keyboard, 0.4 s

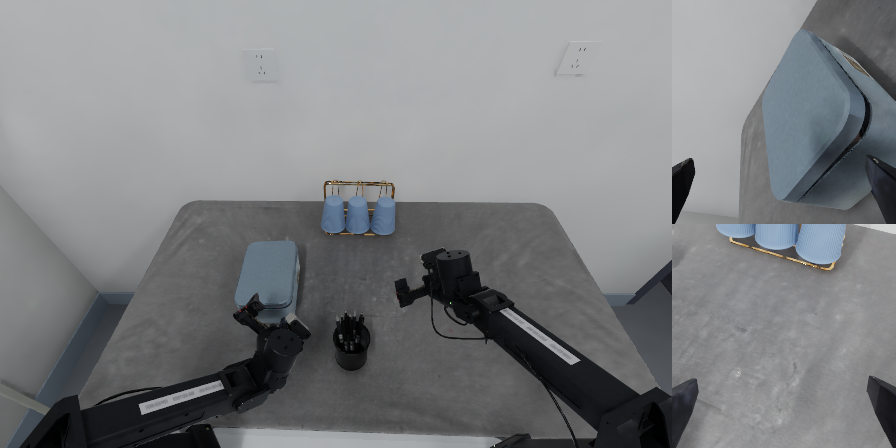R 185 673 483, -27 63 73, 94 0 35, 98. L -167 689 408, -18 26 95, 50 85 -14, 99. Camera 854, -1 71 71, 100 2 0

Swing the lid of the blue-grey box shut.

esc
